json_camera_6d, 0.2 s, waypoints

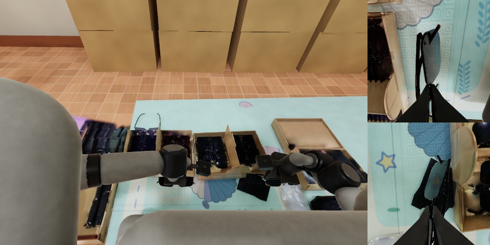R 297 195 646, -35 59 73, 1 -78 63, 4. L -28 198 635, -2 63 77, -1 77 -63, 2. Base. Camera 733, 1 -69 -72
{"right": {"position": [0.297, 0.195, 0.646], "rotation": [-0.938, -0.228, -0.261, 0.014, -0.777, 0.629], "gripper": 0.004}, "left": {"position": [-0.028, 0.198, 0.635], "rotation": [1.000, 0.015, 0.010, -0.005, 0.774, -0.633], "gripper": 0.002}, "base": [0.000, 0.000, 0.000]}

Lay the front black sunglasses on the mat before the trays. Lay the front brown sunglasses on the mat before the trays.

{"right": {"position": [0.296, 0.219, 0.640], "rotation": [-0.939, -0.240, -0.247, 0.006, -0.728, 0.686], "gripper": 0.000}, "left": {"position": [-0.027, 0.224, 0.632], "rotation": [1.000, 0.013, 0.017, 0.002, 0.718, -0.696], "gripper": 0.000}, "base": [0.000, 0.000, 0.000]}
